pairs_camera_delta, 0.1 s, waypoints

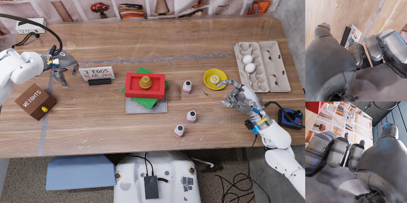R 245 -23 828, -98 2 -18, 10 90 -43, 53, tips -56 -132 233, -52 -196 234, -19 -137 131, 1 -142 128, 18 -151 119. L -337 -90 928, -38 43 82, 21 -82 53, 54, tips -84 133 223, -84 198 223, -42 139 132, -21 145 131, -2 149 119. Camera 1036, 0 -37 -93

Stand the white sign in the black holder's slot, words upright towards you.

R: position x=+0 y=+0 z=+0 rotation rx=+0.2 ry=+0.0 rz=-0.2 grip=+3 thumb thumb_x=+0 thumb_y=-1 thumb_z=+0 index index_x=+0 index_y=+0 index_z=+0 middle middle_x=+0 middle_y=+0 middle_z=+0 | L: position x=-49 y=+19 z=-33 rotation rx=-3.9 ry=+4.2 rz=+4.2 grip=+12 thumb thumb_x=-1 thumb_y=-4 thumb_z=+0 index index_x=-2 index_y=+5 index_z=+0 middle middle_x=+0 middle_y=+0 middle_z=+0 ring ring_x=+0 ring_y=+0 ring_z=+0
